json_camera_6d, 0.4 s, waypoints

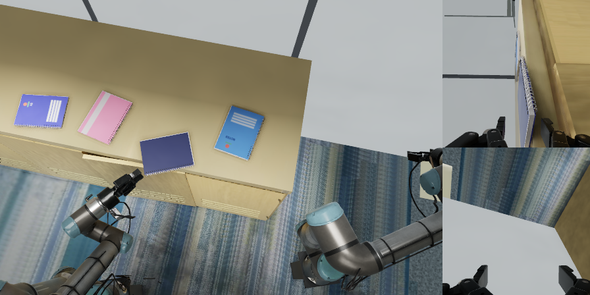R 783 20 1429, -7 -14 99, -99 9 -5, 88. L -315 103 1382, 74 -62 27, -4 36 93, 48. Camera 1753, 0 -35 -94
{"right": {"position": [0.783, 0.020, 1.429], "rotation": [0.081, 0.986, 0.149, -0.995, 0.090, -0.054], "gripper": 0.088}, "left": {"position": [-0.315, 0.103, 1.382], "rotation": [0.672, 0.699, -0.244, -0.038, 0.361, 0.932], "gripper": 0.048}}

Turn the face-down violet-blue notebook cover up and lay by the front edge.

{"right": {"position": [0.783, 0.020, 1.429], "rotation": [0.081, 0.986, 0.149, -0.995, 0.090, -0.054], "gripper": 0.088}, "left": {"position": [-0.294, 0.090, 1.402], "rotation": [0.666, 0.701, -0.255, -0.003, 0.344, 0.939], "gripper": 0.048}}
